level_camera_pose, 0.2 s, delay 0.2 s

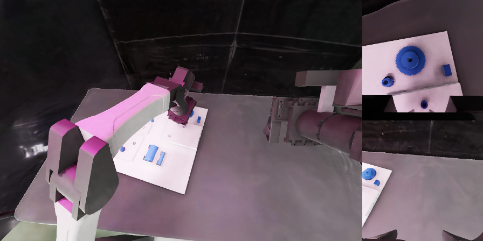R 249 351 202, 2 69 73, 100 0 -3, 74. L -15 511 342, 21 90 38, 88 0 -48, 23. Camera 566, -3 82 57, 100 3 0
R562588301502569573600500497074 L496628335521590538588500452023

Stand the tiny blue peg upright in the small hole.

L497628335522590538587500451023
